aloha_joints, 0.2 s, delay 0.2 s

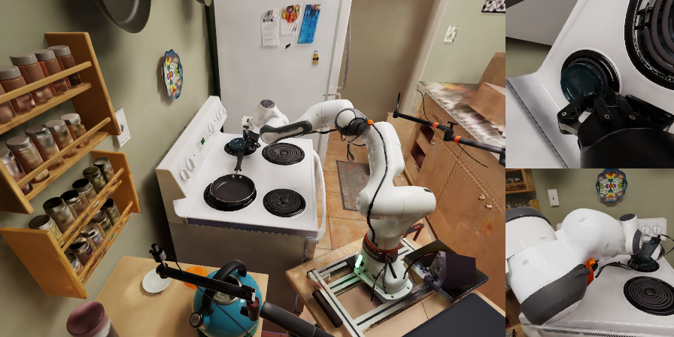R joints -22 54 50 -78 -54 140 -69, 814 190 32, 42 12 -90, -86 -26 -44, 28. Camera -442 732 847, 74 -34 -58, -41 -91 0
[-0.389, 0.947, 0.877, -1.360, -0.936, 2.438, -1.199, 0.31]

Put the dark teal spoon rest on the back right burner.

[-0.465, 0.854, 0.930, -1.463, -0.909, 2.432, -1.189, 0.47]
